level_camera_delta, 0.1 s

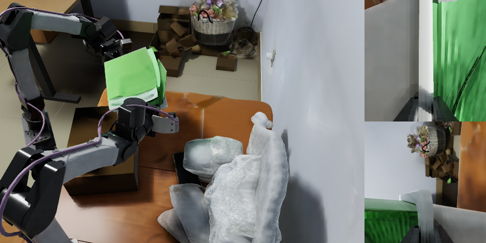R -80 638 643, 32 30 90, -4 95 -31, 10. L -221 640 881, 75 20 -64, 14 -98 -14, 10. Camera 877, 0 74 68, 100 0 0

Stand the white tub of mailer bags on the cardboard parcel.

R476516470498504503490 L481513473501499504490
